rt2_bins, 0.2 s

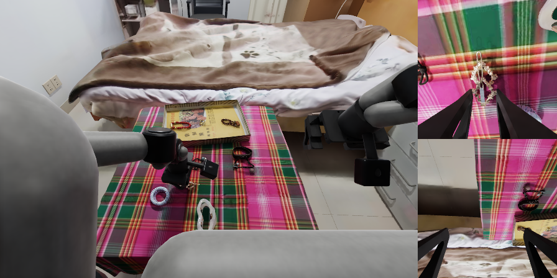R 348 -200 216, 32 -1 -95, 2 100 -1, 89. L 370 148 20, 0 -1 -100, -99 16 0, 28. Base. Camera 64 62 528, 70 1 -72, 0 -100 -1

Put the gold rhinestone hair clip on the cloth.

0 128 128 128 128 128 128 2 127 127 145 128 129 127 194 128 128 128
